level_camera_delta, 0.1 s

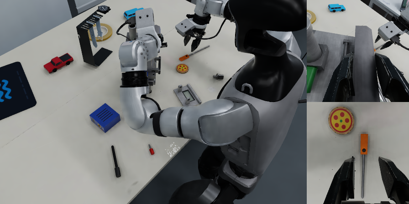R 139 657 784, -23 96 -15, -56 -1 83, 35. L 4 505 641, 16 48 87, 97 -25 -4, 28. Camera 711, 0 79 61, 100 0 0

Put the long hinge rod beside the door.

R500500500500500500501 L503507501500499522472
